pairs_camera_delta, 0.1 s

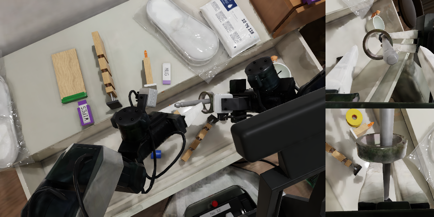R 148 -22 706, -59 -4 81, -6 -99 -10, 14. L 62 -5 654, 71 -52 48, 59 5 -81, 79. Camera 762, 0 -19 -98

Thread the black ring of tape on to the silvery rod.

R: position x=-3 y=-5 z=-7 rotation rx=+1.0 ry=-0.9 rz=+0.1 grip=-14 | L: rotation rx=-0.1 ry=+0.0 rz=+0.0 grip=+1
